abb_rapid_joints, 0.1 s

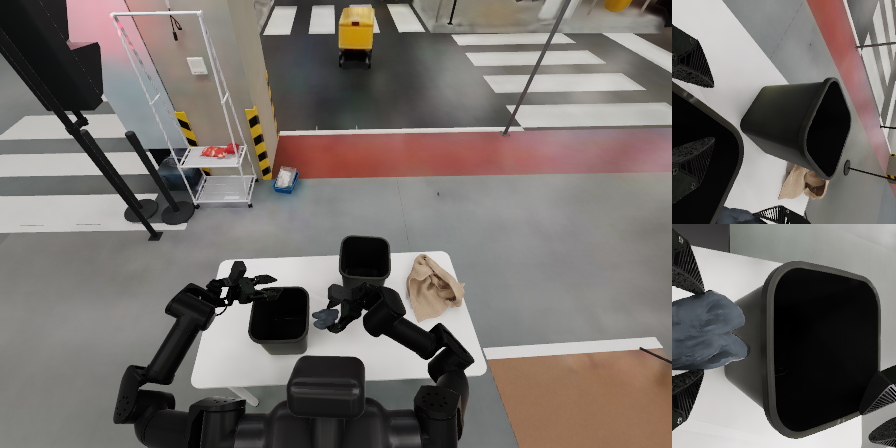R joints -39 -30 46 -128 6 74 74, 386 16 225, 2 62 -79, 100 -2 1, 69. L joints -19 61 -12 -113 49 48 -42, 500 204 276, 41 -74 -54, -84 -53 9, 48. Camera -51 -27 1299, 64 0 -77, -1 -100 -2
T_ROB_R: MoveAbsJ [-38.9,-30.1,46.0,-128.3,5.6,73.9,73.7], vmax, fine, tool0;
T_ROB_R: g_MoveTo 69.2;
T_ROB_L: MoveAbsJ [-19.5,60.9,-12.3,-113.4,48.6,48.0,-42.3], vmax, fine, tool0;
T_ROB_L: g_MoveTo 48.3;

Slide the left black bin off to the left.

T_ROB_R: MoveAbsJ [-39.5,-29.2,46.7,-127.5,5.8,74.2,73.4], vmax, fine, tool0;
T_ROB_R: g_MoveTo 29.0;
T_ROB_L: MoveAbsJ [0.9,60.3,8.9,-126.0,61.8,55.3,-18.2], vmax, fine, tool0;
T_ROB_L: g_MoveTo 49.6;
